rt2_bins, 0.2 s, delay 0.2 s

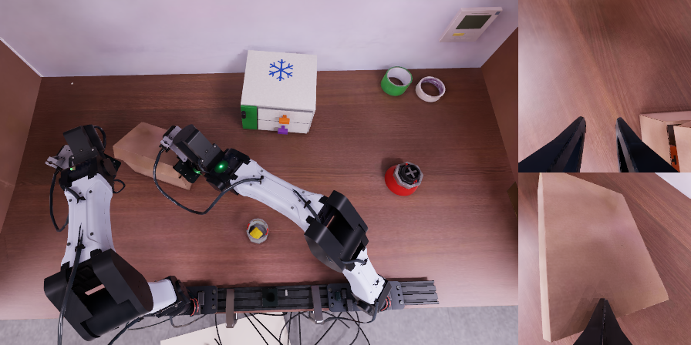R 362 234 162, 43 60 -67, 82 -58 1, 0. L 313 458 156, 26 51 -82, 91 -41 4, 26. Camera 29 34 894, 36 -1 -93, -2 -100 0

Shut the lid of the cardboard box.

0 125 130 122 124 131 128 255 128 128 128 128 128 128 185
